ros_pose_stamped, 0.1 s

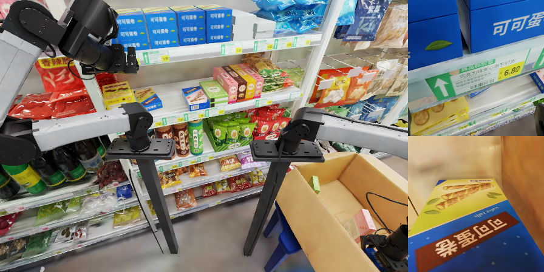R -204 -555 -333, -11 8 -99, -99 -9 11, 80. L 110 275 223, 84 2 -54, 3 -100 1, 98. Camera -426 0 419, 76 4 -65, 4 -100 -2
right_pose: {position: {x: -0.2045, y: -0.5547, z: -0.3327}, orientation: {x: 0.736, y: -0.674, z: -0.068, w: 0.010}}
right_gripper: {position: 0.0803}
left_pose: {position: {x: 0.1099, y: 0.2746, z: 0.2229}, orientation: {x: -0.878, y: -0.015, z: -0.478, w: 0.004}}
left_gripper: {position: 0.0981}

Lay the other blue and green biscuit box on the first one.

right_pose: {position: {x: -0.2048, y: -0.5537, z: -0.3288}, orientation: {x: 0.736, y: -0.673, z: -0.072, w: 0.008}}
right_gripper: {position: 0.0741}
left_pose: {position: {x: 0.1099, y: 0.2748, z: 0.2230}, orientation: {x: -0.878, y: -0.015, z: -0.478, w: 0.004}}
left_gripper: {position: 0.0982}
